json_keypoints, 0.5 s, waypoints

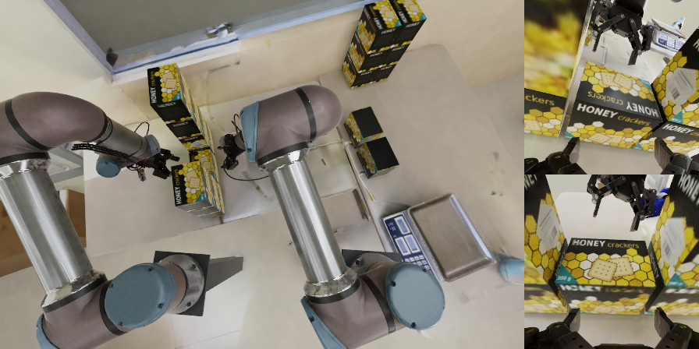R 487 228 119, -11 64 -76, 98 20 3, 88. L 445 420 119, -10 -76 -64, -92 -18 36, 88. Camera 83 1 1175, 29 4 -96, -1 -100 -4
{"right": {"points": [500.1, 150.7, 209.9, 434.3, 216.9, 117.3, 539.6, 238.7, 120.5]}, "left": {"points": [457.5, 511.0, 195.3, 395.7, 410.2, 137.7, 494.4, 429.0, 99.3]}}

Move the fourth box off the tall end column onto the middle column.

{"right": {"points": [576.0, 156.9, 405.5, 510.4, 222.6, 312.4, 615.5, 245.3, 316.5]}, "left": {"points": [523.1, 544.1, 386.8, 464.6, 440.6, 330.7, 563.8, 460.3, 294.0]}}
